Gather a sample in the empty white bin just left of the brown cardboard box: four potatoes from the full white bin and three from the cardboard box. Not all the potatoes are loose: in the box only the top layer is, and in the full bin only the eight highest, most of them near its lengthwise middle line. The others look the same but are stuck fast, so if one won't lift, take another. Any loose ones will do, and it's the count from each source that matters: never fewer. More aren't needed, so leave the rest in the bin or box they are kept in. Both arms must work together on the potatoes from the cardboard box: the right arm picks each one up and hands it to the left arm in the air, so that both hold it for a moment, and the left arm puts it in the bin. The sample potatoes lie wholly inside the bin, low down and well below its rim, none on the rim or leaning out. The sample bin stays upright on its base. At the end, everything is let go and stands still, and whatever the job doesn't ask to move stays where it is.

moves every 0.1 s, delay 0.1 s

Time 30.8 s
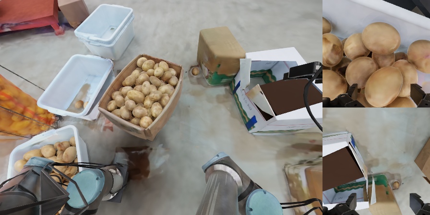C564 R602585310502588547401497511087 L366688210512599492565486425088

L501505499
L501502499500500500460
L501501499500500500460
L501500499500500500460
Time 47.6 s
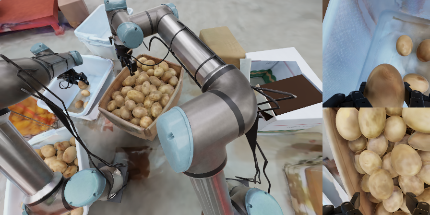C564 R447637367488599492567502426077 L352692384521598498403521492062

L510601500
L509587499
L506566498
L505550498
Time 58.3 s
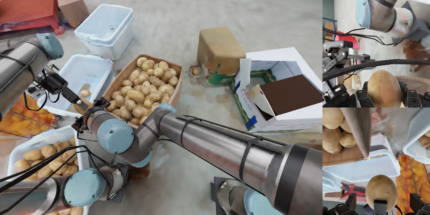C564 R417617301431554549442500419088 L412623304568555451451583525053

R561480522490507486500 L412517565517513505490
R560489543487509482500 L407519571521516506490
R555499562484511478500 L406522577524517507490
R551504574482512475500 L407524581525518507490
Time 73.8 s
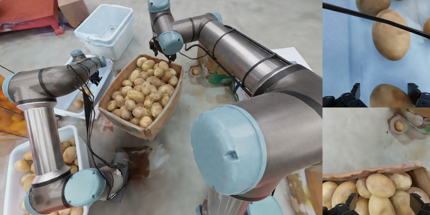C564 R496634386503598521583509445088 L363727405519596478408525530081

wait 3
R501506502498500500500 L499492501
R501512504 L498485502
R501529508494501500500 L497467504
R502544511491501501500 L495450507
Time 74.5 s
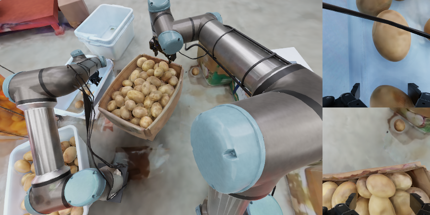C564 R496635386503598520583509445088 L363726405519596478408525530081

R502550511492501501500 L492426510
R502551510494501501500 L490408511
R502544507496500501500 L489393513
R502537506 L488383513
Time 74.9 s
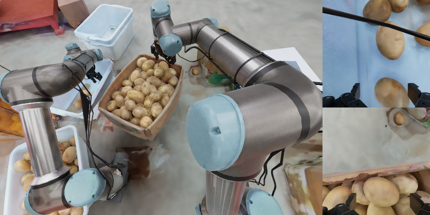C564 R497645389502599514582506443088 L361712407519596478408525530081

R501527503 L488387513
R501518502 L489393511
R501511501 L491414509
R501507500 L493433506
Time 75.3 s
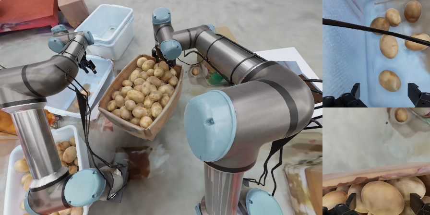C564 R497652390502599513582506444088 L359686410519596478408525530081

R501504499500500499460 L495455504
R501503499500500499460 L497472502
R500501499500500499460 L498484501
L499490501
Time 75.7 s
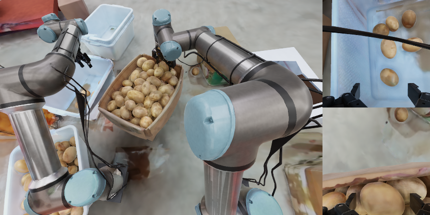C564 R497653390502599513582506444082 L358674411519596478408525530081

R499499500500500500460 L499494501
R499499500499501500460 L499495501
R499499500500500500460 L499496501
R499499500500500500460 L499497500
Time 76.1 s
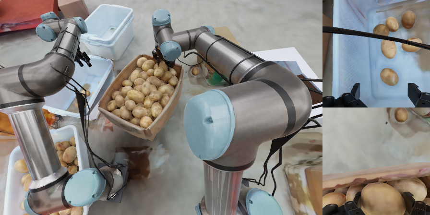C564 R497653390502599513582505444071 L358672411519596478408525530081

hold
hold
hold
hold
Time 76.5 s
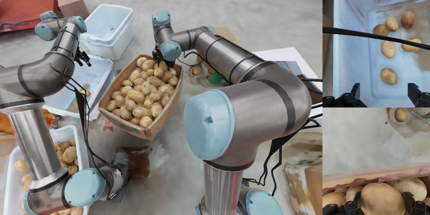C564 R497653390502599513582505443071 L357671411519596478408525530081

L501502500
L501502500
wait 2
R499493500 L501497497
R499487500 L503493494
R499476500 L506480485499500498495
R499466500 L508468477498500497495
R499446499500501501490 L513452464497500493495
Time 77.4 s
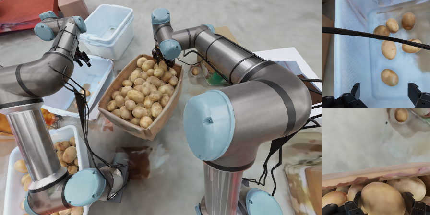C564 R497651390502599513582505444071 L358670410519596478408525530081

R499430498 L516440453495500490490
R488422487499507506490 L519429445494501487500
R478418475498512511490 L521422440493501484500
R459433456496520519490 L522419437492501483500
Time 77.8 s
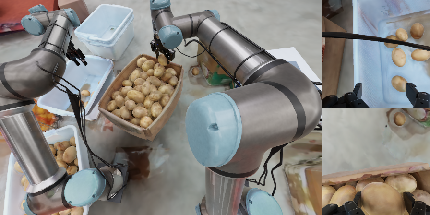C564 R496637389501599512581506442071 L361657400526593474410533529074

R445448440494527526490 L523417435491501482504
R433467427493533531490 L525419431491501481505
R426481419492537535490 L527420429491501481505
R422490415491539537490 L531426425491501480505
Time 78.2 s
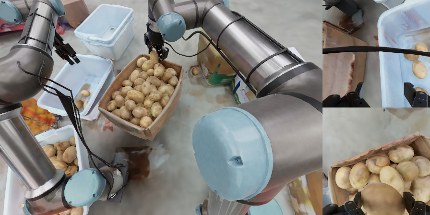C564 R483624377484598510566518427071 L367638384539586467416548527073

R421494413491540539490 L535433420491501480500
R420497412490540539490 L540444416491501480500
R421497412490541540490 L543452413491501480500
R421498412490541540490 L547464410491501481500
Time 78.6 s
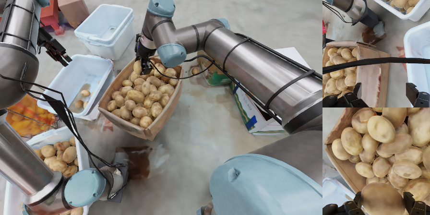C564 R464622357458590514530528409071 L375622366552576461426563524077

R421498411490541540490 L550473408491501481500
R422498411491540540490 L552482407491501481500
R422497410491540541490 L553489406491501481500
R423497411491539539490 L553493407491501482500
